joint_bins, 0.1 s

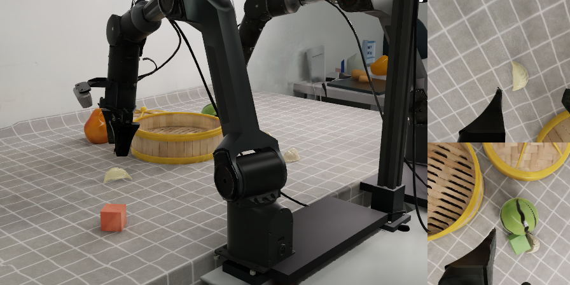R joints 9 118 -101 9 56 -34, 494 -197 116, 34 17 -92, 61 -79 8, 100. L joints -13 113 -88 7 66 -78, 398 233 76, 6 10 -99, 88 -47 1, 77. Camera -479 900 401, 65 -70 -28, -73 -68 0

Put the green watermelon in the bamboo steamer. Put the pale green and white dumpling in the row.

128 129 128 128 127 128 255 128 128 128 128 128 128 194
